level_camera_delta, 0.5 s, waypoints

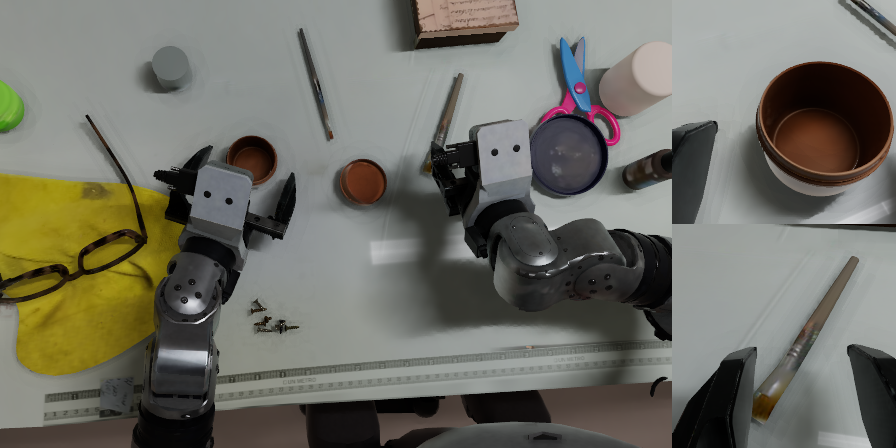R 178 656 173, -19 62 76, 97 2 22, 39. L -31 678 151, 29 48 83, 95 -1 -33, 81. Camera 698, 8 99 14, 100 -9 0

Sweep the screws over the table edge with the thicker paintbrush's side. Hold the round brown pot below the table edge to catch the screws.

R498504510499508497499 L500506502500500500500
